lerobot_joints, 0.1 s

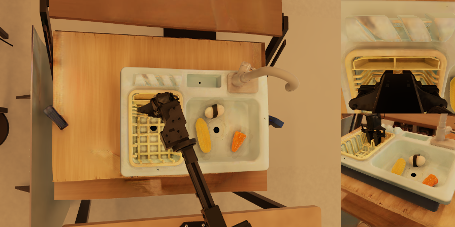R joints 20 26 -12 -1 74 18, 379 134 70, 2 -1 -100, 3 -100 1, 18. Camera 342 260 796, 4 -22 -97, 2 -98 22
{"j1.pos": 20.0, "j2.pos": 26.1, "j3.pos": -11.9, "j4.pos": -1.1, "j5.pos": 74.2, "j6.pos": 17.8, "grip.pos": 31}

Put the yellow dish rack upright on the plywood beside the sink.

{"j1.pos": 20.0, "j2.pos": 26.1, "j3.pos": -11.9, "j4.pos": -1.1, "j5.pos": 74.1, "j6.pos": 17.6, "grip.pos": 0}
